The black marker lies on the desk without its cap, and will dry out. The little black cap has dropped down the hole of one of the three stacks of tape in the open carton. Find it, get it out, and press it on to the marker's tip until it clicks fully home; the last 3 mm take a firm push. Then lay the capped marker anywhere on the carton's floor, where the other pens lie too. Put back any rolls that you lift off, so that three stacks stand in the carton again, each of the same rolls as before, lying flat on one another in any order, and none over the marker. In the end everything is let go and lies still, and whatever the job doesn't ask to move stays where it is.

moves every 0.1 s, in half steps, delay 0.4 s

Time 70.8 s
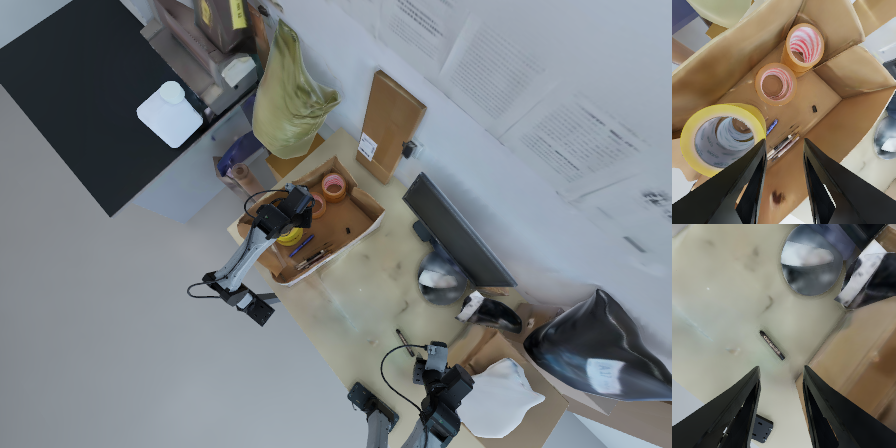C578 R569757194510591539599494488045 L472748309520594528598482488040

R483532511506466494500 L579532500486486483500
R486522511507474496500 L566526499487490484500
R487524513508472494500 L562532500487488484500
R487528513508470494500 L564534504487486484500
R486538511508468494500 L574544503486484486500
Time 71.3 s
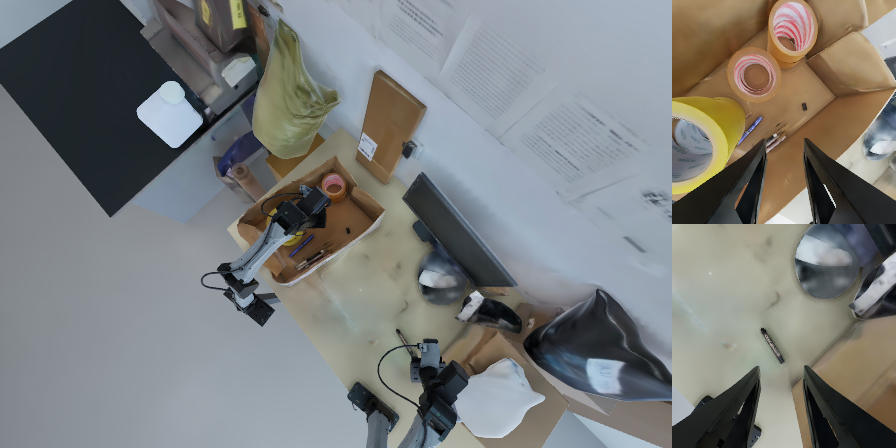C578 R567764194507592539600492503045 L483756307521596520598480494040

R489524511507474496500 L564534501489488486500
R492526511508474494500 L557542500487486487500
R493532513508472494500 L552544501487484487500
R489548508507468496500 L559558503486482489500
R489534508507474496500 L549548501487486490500
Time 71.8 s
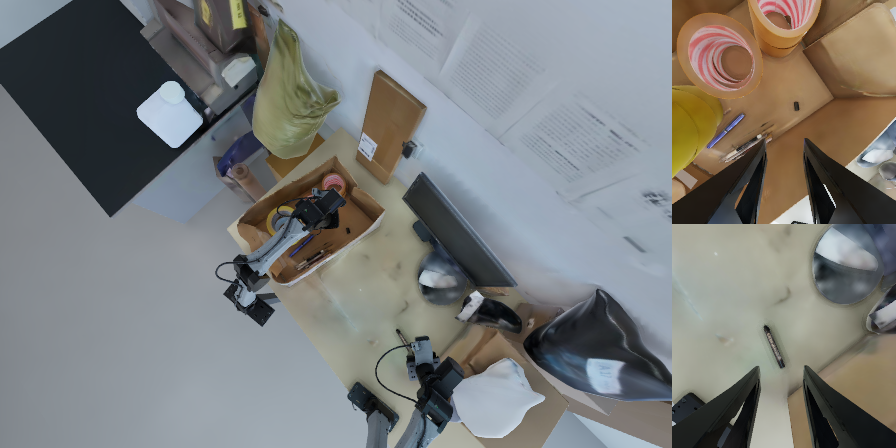C578 R566772195502592539598490517045 L493767307520597513598480504040

R493540510508474497500 L548554500486488492500
R497550511510474496500 L547552501487486490500
R496564507508472497500 L548558503486486492500
R497552508507476499500 L544548501489488492500
R499542513507482499500 L540542500492492492500
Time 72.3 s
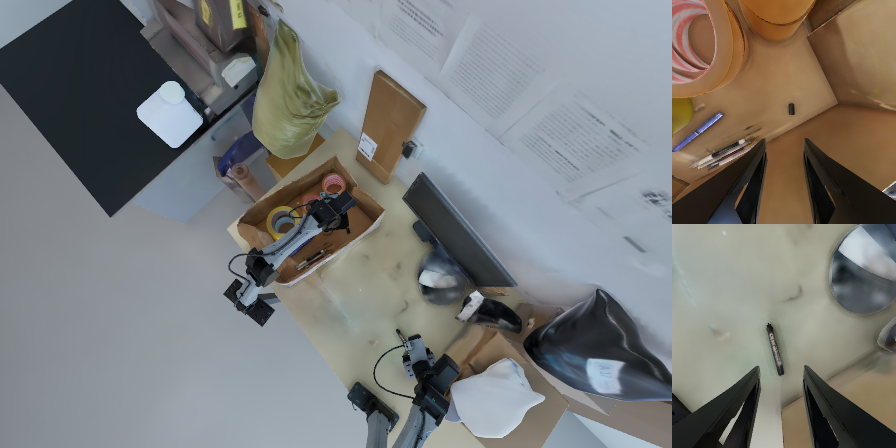C578 R564779195499592540594487531045 L500779307518598507597481514040

R499534513507486499500 L534530500496494490500
R496536510506490500500 L530526501496496490500
R494534506506492503500 L524530499494498492500
R494528506506492503500 L518534496493498493500
R494522506506494503500 L517534494494498494500
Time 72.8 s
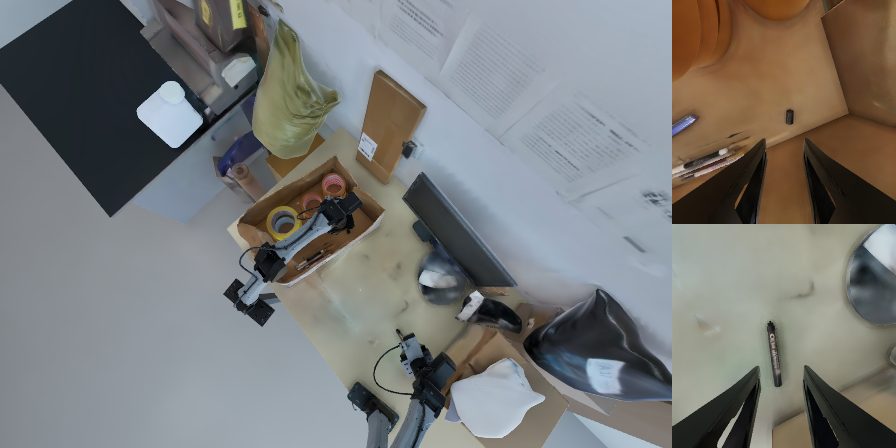C578 R564789195497591541590485541045 L505790307516599502596484522040

R494520506504494504500 L516532493493498496500
R493520504504494504500 L516532493493500496500
R492522503501494504500 L513532493493500496500
R490522501501496504500 L511528492493500496500
R492518503501496504500 L508522492493500496500
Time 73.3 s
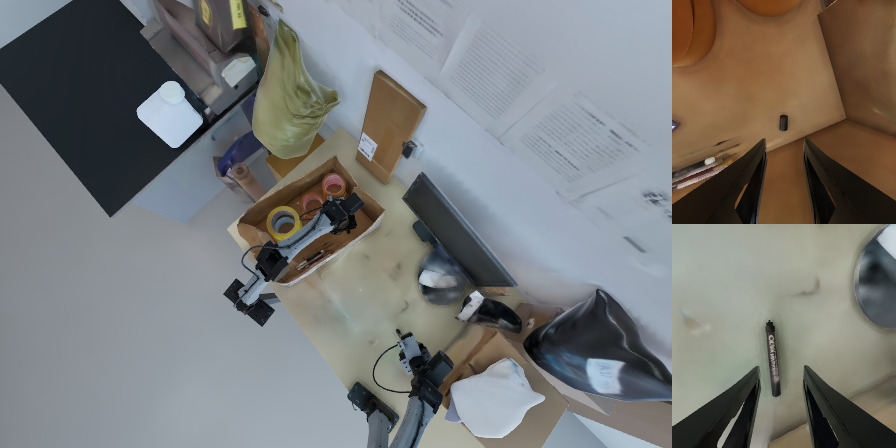C578 R565794196497591542588483544045 L508794308518598503596482523040

R492514500501496504500 L508518492493500496500
R492510500501496504500 L507516490493500496500
R490508499501496504500 L507516490493500496500
R490510499500496506500 L507516490493500496500
R489508500500496506500 L507514490493500496500
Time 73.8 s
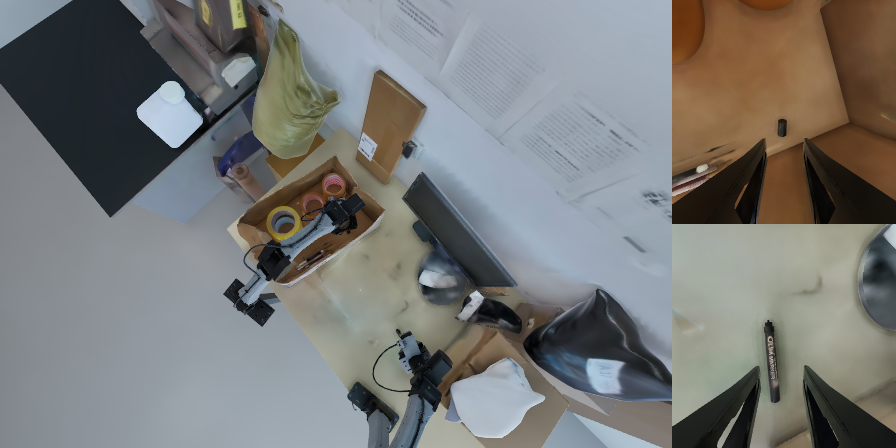C578 R565797196497591542588482544045 L508797308518598502595482524040

R489508500500496506500 L506514489493500496500
R490508499501496507500 L506514489493500496500
R490508499501496507500 L506514489493500496500
R489508500500496506500 L507510490493500496500
R489508500500496506500 L507510490494500497500
R489506500501498504500 L506510492494500497500
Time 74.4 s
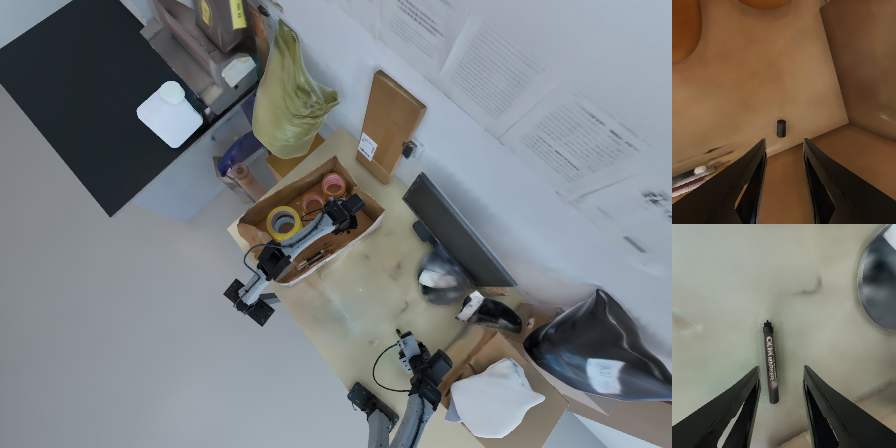C578 R565797196497591542588482545045 L509797308518598502595482524040

R490506499501498504500 L506510492494500497500
R490506499501498504500 L506510492494500497500
R489506497500498506500 L506510492494500497500
R489506497500498506500 L506510492494500497500
R489506497500498506500 L506510492494500497500
R489506497500498506500 L504508493
R487506499500498506500 L501506496
R487506499500498506500 L500504497
R489506497500498506500 L500504497
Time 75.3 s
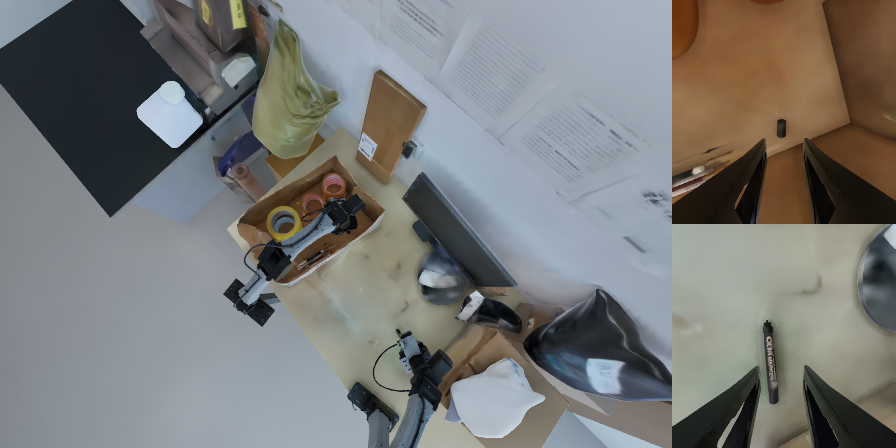C578 R565797196497590543588482545045 L509798308519598501595482524040

R490506499500498506500
R490506499500498506500
R489506497500498506500
R490506499500498506500
R489506497500498506500
R489506497500498506500
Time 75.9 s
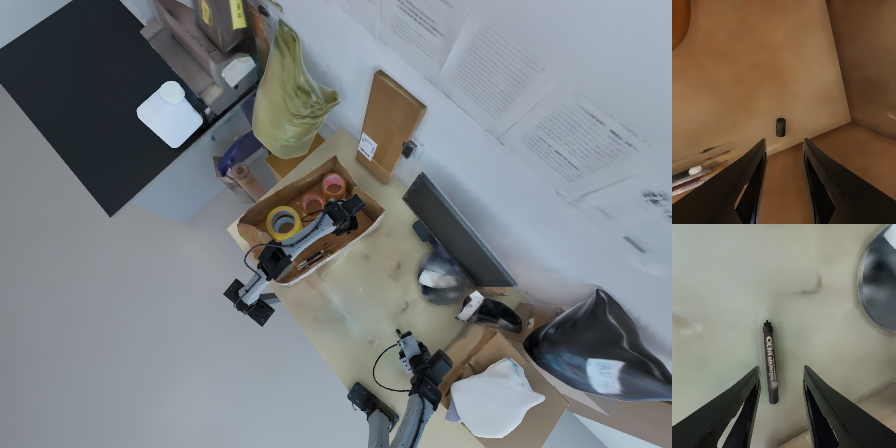C578 R565797196497590543588482545045 L509798307519598500595481525040

R484526496500498506500 L503516500
R482544493500498506500 L507534501497502500500
R482556493500498506500 L508546500
R487554499 L510550501
R494542506506498503500 L508544500
R497534508507498501500 L508534503
